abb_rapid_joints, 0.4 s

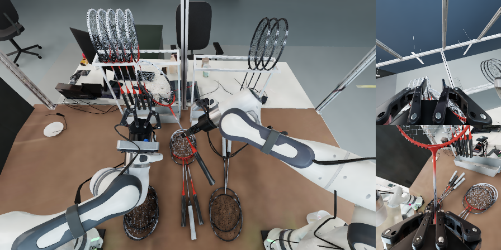R joints 34 -2 9 -109 44 131 -23, 410 9 469, -2 70 -72, 70 -51 -51, 8. L joints -26 -29 -32 -139 126 111 -123, 410 155 685, 84 -6 53, 7 -97 -22, 47. Camera 6 8 1116, 58 -2 -81, 1 -100 3
T_ROB_R: MoveAbsJ [33.6,-2.0,9.2,-108.8,43.8,130.7,-23.5], vmax, fine, tool0;
T_ROB_R: g_MoveTo 8.0;
T_ROB_L: MoveAbsJ [-25.6,-28.6,-32.1,-139.3,126.1,111.0,-122.9], vmax, fine, tool0;
T_ROB_L: g_MoveTo 47.0;

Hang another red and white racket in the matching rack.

T_ROB_R: MoveAbsJ [30.0,3.0,5.0,-94.6,67.5,118.6,-57.2], vmax, fine, tool0;
T_ROB_R: g_MoveTo 0.1;
T_ROB_L: MoveAbsJ [-30.8,-37.0,-32.0,-141.9,125.4,118.6,-119.1], vmax, fine, tool0;
T_ROB_L: g_MoveTo 46.3;
